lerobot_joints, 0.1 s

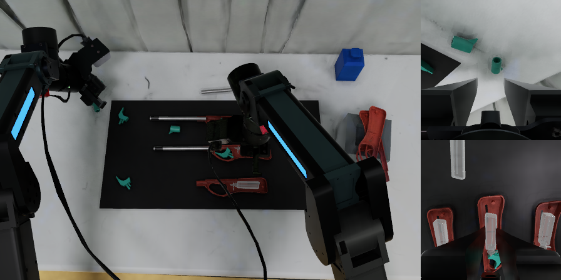R joints 22 146 117 -60 0 -67, 446 -69 35, 0 0 -100, -100 2 0, 13. L joints 10 155 127 -39 21 50, 592 296 38, 41 -28 -87, 68 73 8, 33. Camera 140 -6 853, 36 4 -93, 4 -100 -2
{"right_j1.pos": 22.4, "right_j2.pos": 146.2, "right_j3.pos": 116.6, "right_j4.pos": -59.9, "right_j5.pos": 0.1, "right_j6.pos": -66.5, "right_grip.pos": 15, "left_j1.pos": 9.9, "left_j2.pos": 155.3, "left_j3.pos": 126.6, "left_j4.pos": -38.8, "left_j5.pos": 20.5, "left_j6.pos": 50.1, "left_grip.pos": 40}

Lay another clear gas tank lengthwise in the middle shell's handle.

{"right_j1.pos": 22.4, "right_j2.pos": 146.2, "right_j3.pos": 116.8, "right_j4.pos": -59.8, "right_j5.pos": 0.1, "right_j6.pos": -66.4, "right_grip.pos": 0, "left_j1.pos": 9.9, "left_j2.pos": 155.1, "left_j3.pos": 126.4, "left_j4.pos": -38.0, "left_j5.pos": 19.7, "left_j6.pos": 49.8, "left_grip.pos": 41}
